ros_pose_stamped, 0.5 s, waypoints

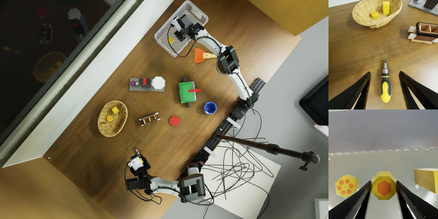R 606 -342 23, 44 -5 -89, -10 -99 1, 47. L 305 415 104, 65 -24 -72, -35 -94 0, 54. Camera 314 157 1424, 4 -5 -100, -77 -64 0
right_pose: {position: {x: 0.6057, y: -0.3420, z: 0.0232}, orientation: {x: 0.972, y: -0.048, z: 0.229, w: 0.015}}
right_gripper: {position: 0.0469}
left_pose: {position: {x: 0.3046, y: 0.4153, z: 0.1042}, orientation: {x: 0.914, y: -0.163, z: 0.366, w: 0.066}}
left_gripper: {position: 0.0544}

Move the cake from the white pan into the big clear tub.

right_pose: {position: {x: 0.6063, y: -0.3472, z: 0.0221}, orientation: {x: 0.972, y: -0.052, z: 0.229, w: 0.015}}
right_gripper: {position: 0.0034}
left_pose: {position: {x: 0.3047, y: 0.4153, z: 0.1043}, orientation: {x: 0.914, y: -0.163, z: 0.367, w: 0.066}}
left_gripper: {position: 0.0547}
